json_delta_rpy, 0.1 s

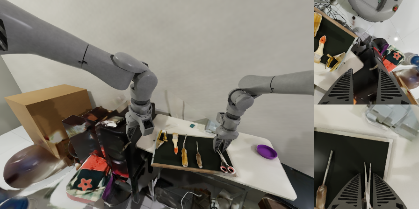R 544 -331 37, 4 0 -100, 2 -100 0, 32. L 506 116 182, 28 15 -95, -45 89 1, 72. Base. Camera 43 27 616, 87 -1 -49, -1 -100 1

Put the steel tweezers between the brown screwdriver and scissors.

{"right": {"position": {"x": 0.6, "y": -0.9, "z": -0.1}, "rotation": {"roll": -0.2, "pitch": -0.1, "yaw": 0.1}, "grip": 0.27}, "left": {"grip": 0.62}}
